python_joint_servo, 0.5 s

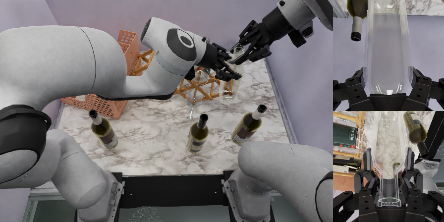R joints -7 -43 0 -139 35 87 35, 309 -196 455, -5 59 -80, -100 -3 4, 40. L joints -46 -15 -6 -136 -86 148 -123, 307 -203 391, 1 -87 -49, 100 3 -3, 60. Camera -165 40 935, 50 -2 -87, -2 -100 1
right.servo_j([-0.124, -0.746, -0.007, -2.419, 0.617, 1.525, 0.616])
right.gripper.move(0.040)
left.servo_j([-0.808, -0.260, -0.112, -2.382, -1.501, 2.578, -2.155])
left.gripper.move(0.060)

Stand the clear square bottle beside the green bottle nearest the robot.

right.servo_j([-0.123, -0.743, -0.008, -2.415, 0.615, 1.525, 0.619])
right.gripper.move(0.000)
left.servo_j([-0.807, -0.259, -0.114, -2.381, -1.504, 2.579, -2.152])
left.gripper.move(0.021)
